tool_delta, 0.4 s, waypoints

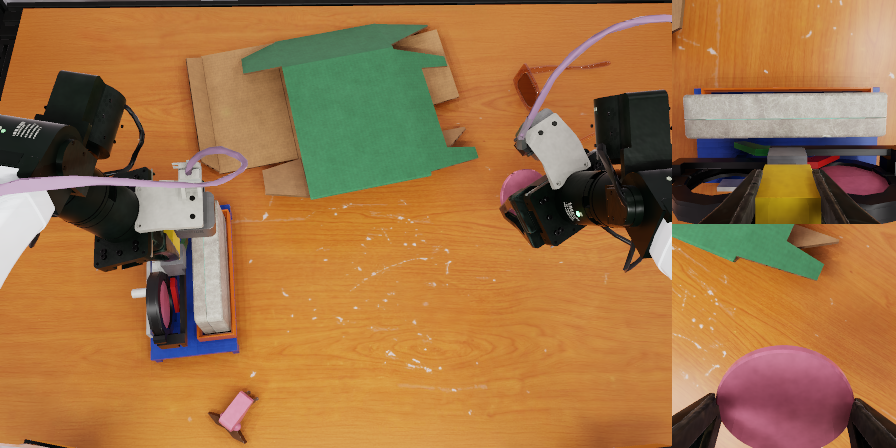R 222 715 341, -30 85 42, 83 2 56, 67. L -205 696 277, 32 95 4, 11 0 -99, 26. Camera 850, -2 92 40, 100 2 0

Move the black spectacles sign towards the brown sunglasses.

R500500500500500500495 L654558547483502546474
